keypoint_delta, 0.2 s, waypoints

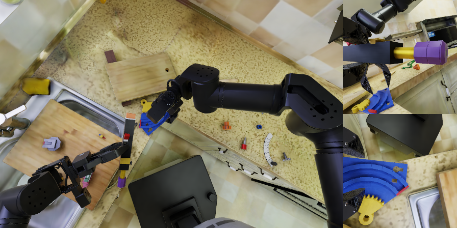R 62 765 145, -17 97 -20, -74 0 67, 60. L -71 631 10, 90 5 42, -18 94 28, 32. Camera 799, 14 97 19, 99 -14 0

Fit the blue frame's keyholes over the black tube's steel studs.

R501503500497500503504500497 L500500500506470491494530509
